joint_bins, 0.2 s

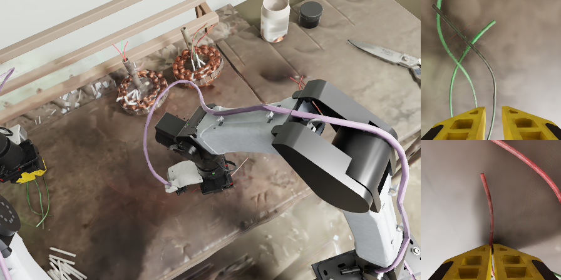R joints 41 116 74 -49 1 -46, 271 -18 7, 0 -1 -100, 100 -6 0, 1. L joints 18 133 110 -67 0 5, 426 387 36, -1 0 -100, 21 -98 0, 13. Camera 1 3 714, 47 -5 -88, -30 -95 -10

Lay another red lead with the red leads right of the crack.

128 126 130 123 128 128 0 128 127 132 123 128 128 39
